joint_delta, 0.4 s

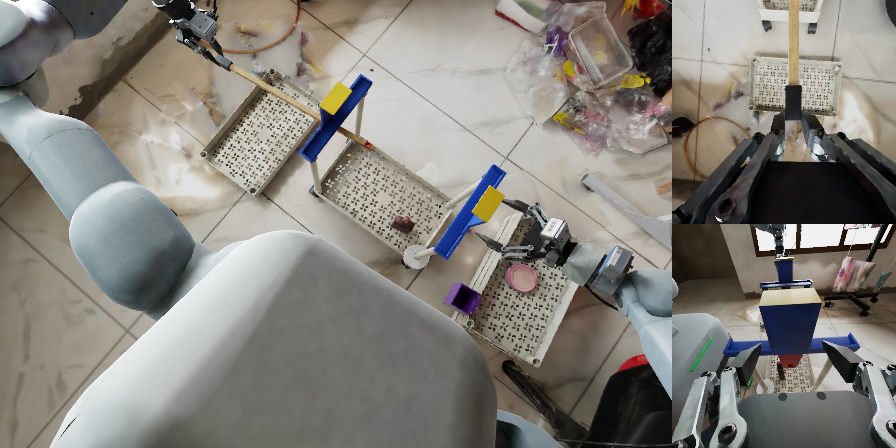R joints -126 -21 52 98 69 30 -48, 375 -174 410, 8 91 -41, 100 -8 0, 86. L joints -21 -15 78 -55 -27 -26 76, 411 556 308, 0 -36 -93, -100 1 0, 20. Camera 91 18 1181, 14 8 -99, 52 -85 0

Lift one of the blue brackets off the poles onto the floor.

R475491522505493497518495 L500500500500500500500493
